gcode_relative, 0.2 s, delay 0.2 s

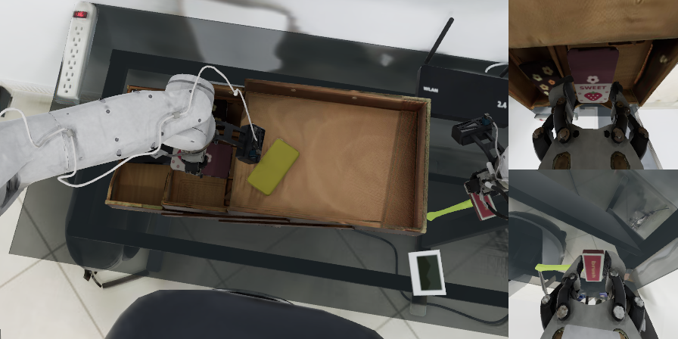R 477 -432 54, 4 3 -100, 45 -89 0, 36. L 435 140 109, 0 0 -100, -100 0 0, 62. Camera 191 -9 1068, 24 4 -97, 16 -99 0

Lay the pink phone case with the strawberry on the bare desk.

T1 G91 G1 X1.3 Y4.5 Z47.6 A0.1 B-0.5 C5.6 S0.0
T2 G91 G1 X-27.6 Y34.4 Z18.1 A-0.1 B-0.2 C0.0 S22.0
